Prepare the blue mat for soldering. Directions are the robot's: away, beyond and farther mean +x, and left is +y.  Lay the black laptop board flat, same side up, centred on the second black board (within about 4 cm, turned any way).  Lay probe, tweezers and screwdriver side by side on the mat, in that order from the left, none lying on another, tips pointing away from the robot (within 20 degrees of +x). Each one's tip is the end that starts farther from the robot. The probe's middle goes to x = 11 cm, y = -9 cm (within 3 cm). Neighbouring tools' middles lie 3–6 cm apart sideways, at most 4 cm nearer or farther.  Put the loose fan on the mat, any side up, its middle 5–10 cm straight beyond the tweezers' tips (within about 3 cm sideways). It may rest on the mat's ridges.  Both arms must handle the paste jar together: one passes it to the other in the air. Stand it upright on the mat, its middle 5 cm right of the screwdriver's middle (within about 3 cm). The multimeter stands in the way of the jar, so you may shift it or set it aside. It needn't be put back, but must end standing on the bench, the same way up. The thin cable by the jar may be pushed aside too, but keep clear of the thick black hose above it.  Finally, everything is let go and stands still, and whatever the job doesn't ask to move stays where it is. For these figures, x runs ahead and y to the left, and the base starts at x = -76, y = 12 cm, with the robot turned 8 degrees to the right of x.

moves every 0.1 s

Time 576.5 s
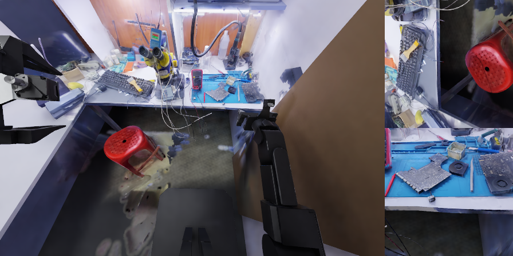C560 R563609336501536593600502498099e571609216 L433547293504582557499557418100e364511227

L501501501e500500501
R502498500 L504506502498499497500e500501505
R502499500 L510514505496499493500e500503510
R502498500 L514525507494499490500e500506517
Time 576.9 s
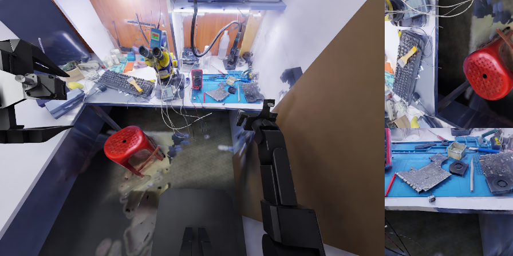C560 R563609336501536593600502498099e571609216 L436550294509582556503556417100e364511229

R502499499 L518532509492498487500e500509521
R502499500 L521538510490496485500e501512524
R502499500 L524544510490495483500e502517528
R502499500 L527552507489495482500e503523527
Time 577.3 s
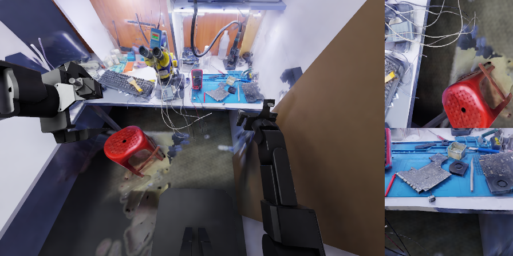C560 R563609336501536593600502498099e571609216 L445563299526583549519546413100e364517238

R501499499 L527557502489494481500e504529525
L529561499490493480500e505535522
L528565493491491480500e507541518
L529566487491491480500e508546513
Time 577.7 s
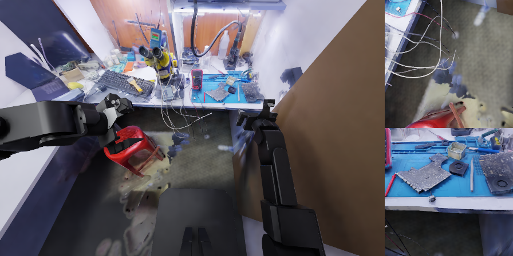C560 R563609336501536593600502498099e571609216 L458585300546575547539530413100e367531245

L528565479492491481500e510549506
L525563473495489483500e512551498
L524560463495489483500e513551489
L523555455496490484500e514550481
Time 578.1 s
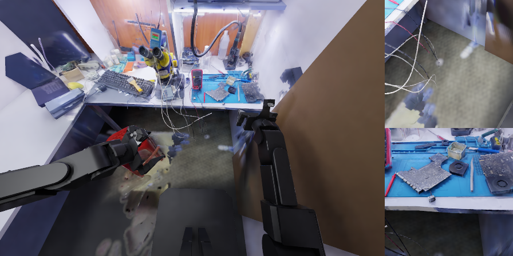C560 R563609336501536593600502498099e571609216 L468605291558561554557516420100e371550243

L520547451498489486500e515547474
L518539446498489487500e516543468
L517530442499489488500e517538462
L513521442500489490500e516532459
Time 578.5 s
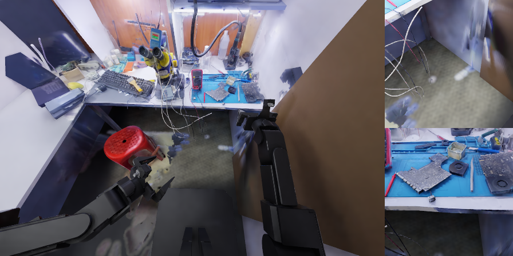C560 R563609336501536593600502498099e571609216 L474616273559545567572508431100e377566231

L512515442500491491500e516526458
L510508446501492492500e515519459
L507503451501492494500e514515462
L507499456500493496500e513511466
